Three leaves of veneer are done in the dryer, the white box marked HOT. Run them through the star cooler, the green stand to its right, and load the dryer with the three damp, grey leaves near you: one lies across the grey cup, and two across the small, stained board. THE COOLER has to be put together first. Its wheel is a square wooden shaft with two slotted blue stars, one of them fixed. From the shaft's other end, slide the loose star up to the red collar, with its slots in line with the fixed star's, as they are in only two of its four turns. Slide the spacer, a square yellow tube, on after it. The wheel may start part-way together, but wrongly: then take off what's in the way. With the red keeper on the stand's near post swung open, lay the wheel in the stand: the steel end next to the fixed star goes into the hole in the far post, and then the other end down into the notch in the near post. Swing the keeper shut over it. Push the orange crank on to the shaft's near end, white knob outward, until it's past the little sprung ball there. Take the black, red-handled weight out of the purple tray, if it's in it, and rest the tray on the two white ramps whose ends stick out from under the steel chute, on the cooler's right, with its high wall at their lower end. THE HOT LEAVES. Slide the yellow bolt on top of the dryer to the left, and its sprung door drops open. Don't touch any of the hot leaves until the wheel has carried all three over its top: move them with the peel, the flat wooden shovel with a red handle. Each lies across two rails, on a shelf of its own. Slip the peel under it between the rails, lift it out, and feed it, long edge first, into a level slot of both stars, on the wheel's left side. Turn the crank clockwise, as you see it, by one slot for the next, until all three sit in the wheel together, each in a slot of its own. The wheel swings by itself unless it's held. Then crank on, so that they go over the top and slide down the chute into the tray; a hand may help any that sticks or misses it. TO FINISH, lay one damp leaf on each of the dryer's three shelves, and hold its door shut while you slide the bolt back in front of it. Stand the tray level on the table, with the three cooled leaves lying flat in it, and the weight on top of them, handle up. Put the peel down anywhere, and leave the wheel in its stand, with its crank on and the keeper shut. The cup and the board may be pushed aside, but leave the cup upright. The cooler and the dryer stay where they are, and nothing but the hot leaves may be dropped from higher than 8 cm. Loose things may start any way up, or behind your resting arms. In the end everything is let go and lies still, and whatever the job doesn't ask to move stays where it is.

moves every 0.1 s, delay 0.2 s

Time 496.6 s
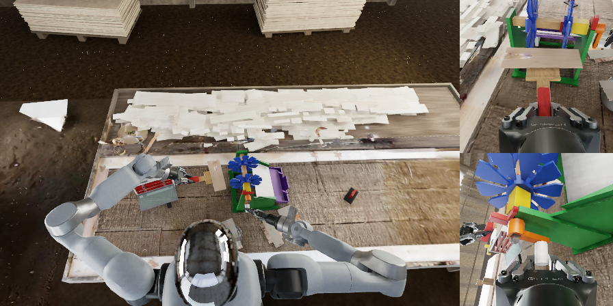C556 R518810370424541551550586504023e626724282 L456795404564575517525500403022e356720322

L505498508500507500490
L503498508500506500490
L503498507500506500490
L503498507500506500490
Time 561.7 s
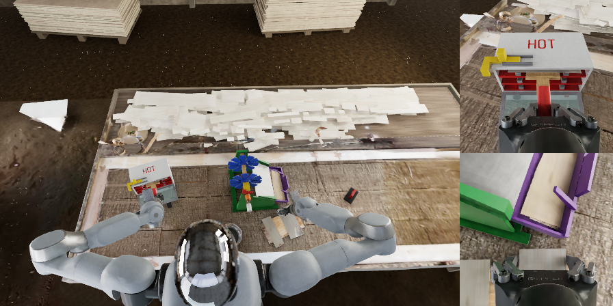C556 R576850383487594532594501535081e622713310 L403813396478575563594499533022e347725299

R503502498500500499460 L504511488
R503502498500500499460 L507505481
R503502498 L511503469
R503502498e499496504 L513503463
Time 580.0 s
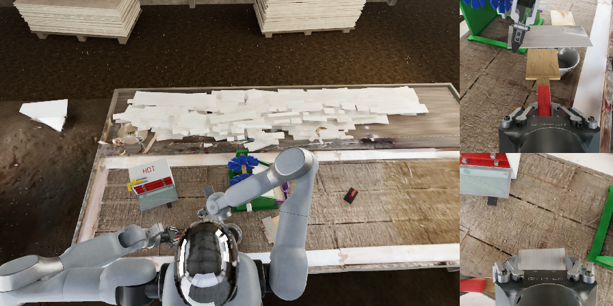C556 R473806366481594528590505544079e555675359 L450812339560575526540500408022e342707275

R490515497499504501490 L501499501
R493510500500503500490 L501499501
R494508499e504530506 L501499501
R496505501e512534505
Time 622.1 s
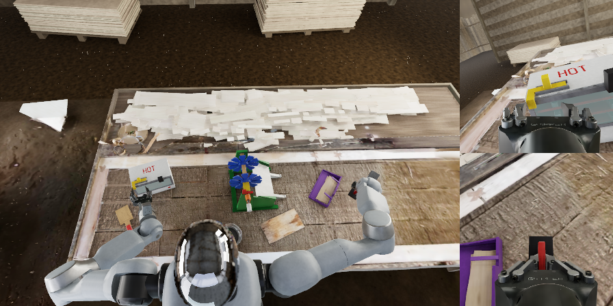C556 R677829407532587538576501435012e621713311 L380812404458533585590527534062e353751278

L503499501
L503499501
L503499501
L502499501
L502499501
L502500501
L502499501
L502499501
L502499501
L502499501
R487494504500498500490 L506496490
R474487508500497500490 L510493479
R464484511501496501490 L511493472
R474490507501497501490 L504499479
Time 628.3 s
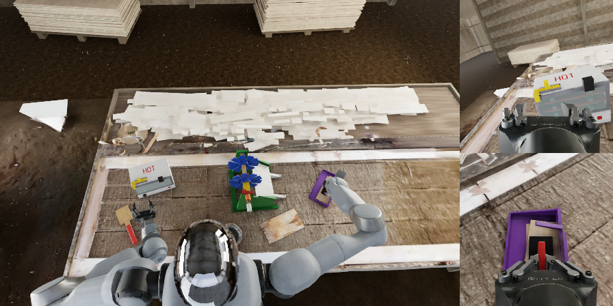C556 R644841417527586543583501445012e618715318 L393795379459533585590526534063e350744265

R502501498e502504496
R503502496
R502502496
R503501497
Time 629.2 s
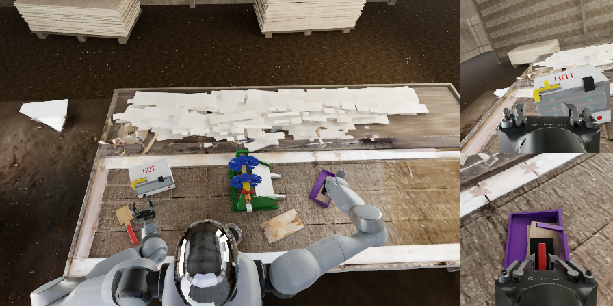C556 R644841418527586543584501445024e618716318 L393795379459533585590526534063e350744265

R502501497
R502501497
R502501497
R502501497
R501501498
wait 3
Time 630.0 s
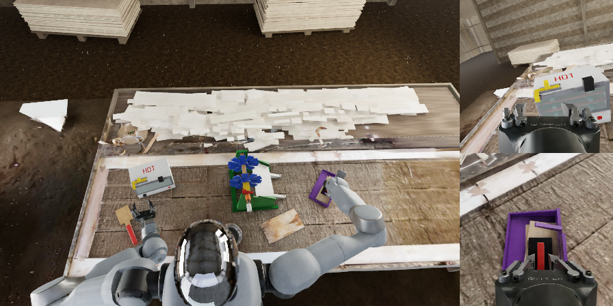C556 R645841417527586543583501445024e619716316 L393795379459533585590526534063e350744265

R496487493
R492474487
R489464487
R486463488
R486459489
R486456490
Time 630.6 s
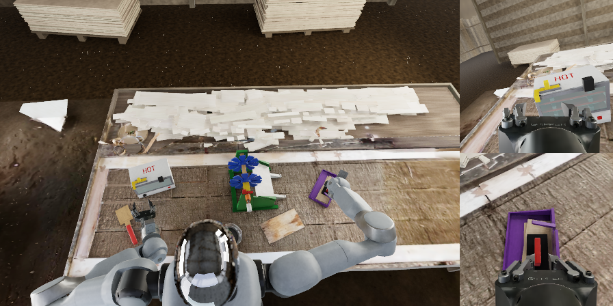C556 R643832411528586542583499444024e622712308 L393795379459533585590526534063e350744265

R488453491
R488453491
R491471496
R495489501
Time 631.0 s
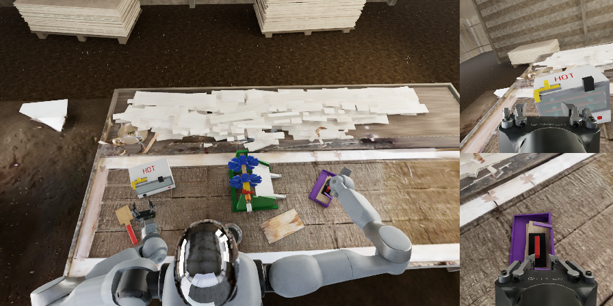C556 R639815406528587541583500444024e626709295 L393795379459533585590526534063e350744265

R498499501
hold
hold
hold
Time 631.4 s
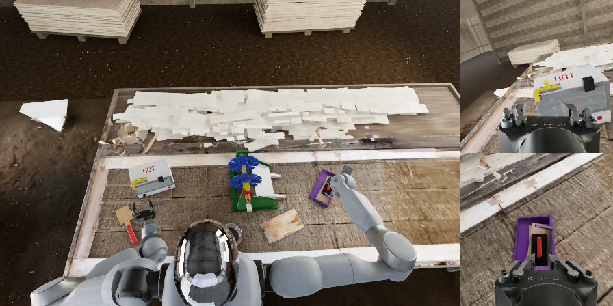C556 R637811405527586542583501445024e626709291 L393795379459533585590526534063e350744265

hold
hold
hold
hold
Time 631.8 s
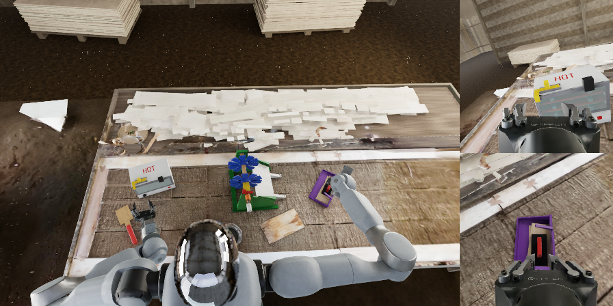C556 R637810405527586543583501445024e626709291 L393795379459533585590526534063e350744265

hold
hold
hold
hold
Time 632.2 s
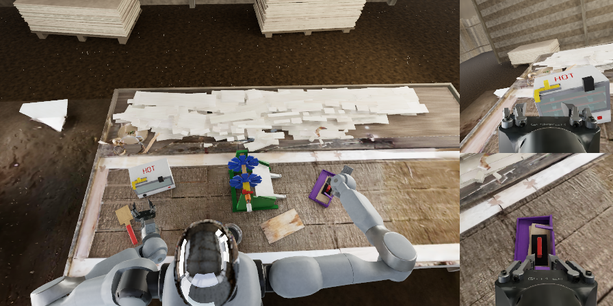C556 R637810405527586543583501445024e626709291 L393795379459533585590526534063e350744265

hold
hold
hold
hold
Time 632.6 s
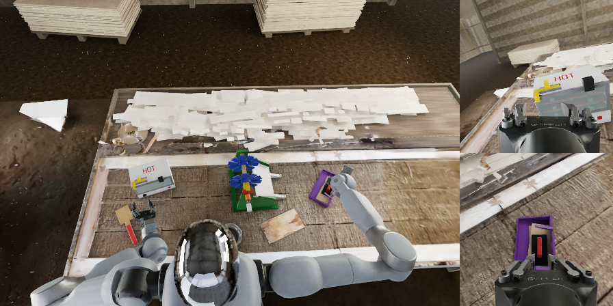C556 R637810405527586543583501445024e626709291 L393795379459533585590526534063e350744265

done
